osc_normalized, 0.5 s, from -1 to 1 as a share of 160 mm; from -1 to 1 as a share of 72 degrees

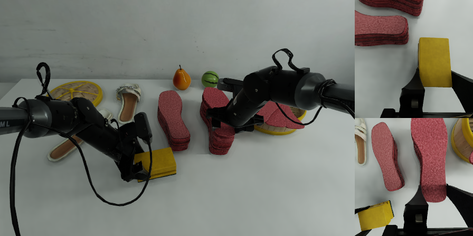R 429 -122 96, 39 12 -91, -4 -99 -14, 58. L 330 103 57, 11 -48 -87, -97 -26 2, 61. Camera 9 24 512, 74 -2 -67, -1 -100 1

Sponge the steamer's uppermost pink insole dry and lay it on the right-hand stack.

[-0.002, 0.000, -0.003, 0.000, 0.000, 0.000, -0.09, 0.000, 0.000, 0.000, 0.000, 0.000, 0.000, 0.02]
